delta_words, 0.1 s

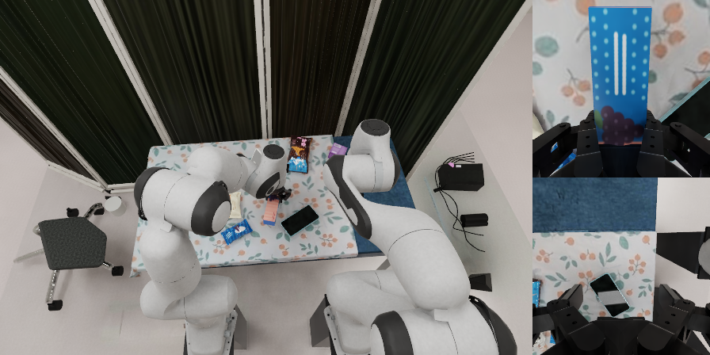R 255 933 509, 1 100 -1, 5 -1 -100, 85. L 4 1147 597, 0 100 0, 98 0 -20, 38. Camera 1226, -2 85 52, 100 2 0

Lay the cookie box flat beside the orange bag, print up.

L up 1 close 38
